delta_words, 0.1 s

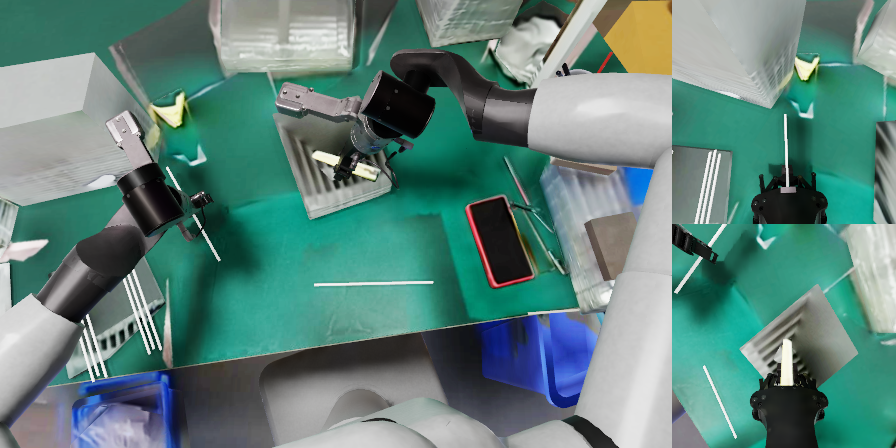R -25 771 341, -32 94 13, 36 -1 93, 20. L -307 812 266, -16 95 27, 85 -1 53, 4. Camera 860, -4 96 28, 100 5 0

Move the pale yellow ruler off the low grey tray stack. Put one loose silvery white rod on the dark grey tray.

R right 6 down 1 near 10 ccw 1 close 12 L left 3 down 2 near 15 tipaway 0 close 4
